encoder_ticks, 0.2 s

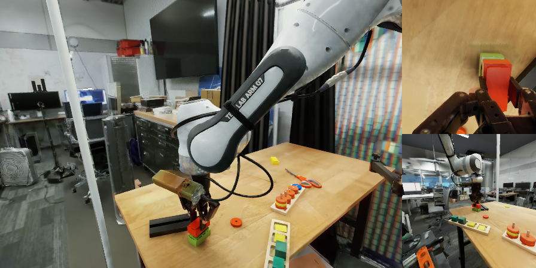R joints -16 6 30 -135 -5 140 102, 496 122 52, 0 0 -100, 100 9 0, 32. Camera 135 458 436, 69 -68 -24, -71 -70 -3
1870,2112,2384,516,1988,3642,3210,32

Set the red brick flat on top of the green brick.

1873,2117,2382,523,1982,3640,3216,0
